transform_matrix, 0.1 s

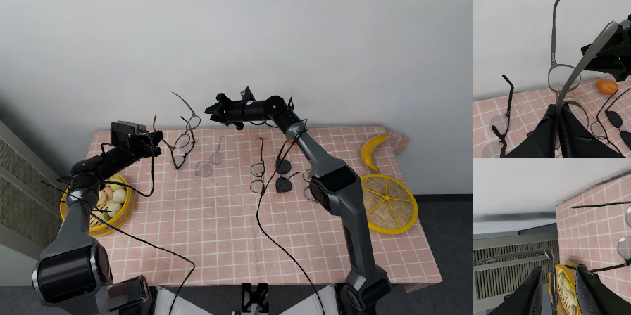R 497 95 256, 33 85 -41, -7 -41 -91, 26. L 387 241 289, 78 -54 -32, -46 -84 30, 3. Camera -121 19 923, 56 0 -83, -1 -100 -1
right matrix: 0.940 -0.071 0.334 0.497 -0.332 -0.414 0.847 0.095 0.078 -0.907 -0.413 0.256; gripper: 0.026
left matrix: 0.426 -0.461 0.779 0.387 0.086 -0.836 -0.542 0.241 0.901 0.298 -0.316 0.289; gripper: 0.003

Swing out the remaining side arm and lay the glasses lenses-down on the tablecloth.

right matrix: 0.958 -0.044 0.284 0.470 -0.274 -0.431 0.860 0.085 0.084 -0.901 -0.425 0.264; gripper: 0.027
left matrix: 0.425 -0.479 0.768 0.386 0.080 -0.826 -0.559 0.235 0.901 0.299 -0.313 0.291; gripper: 0.000
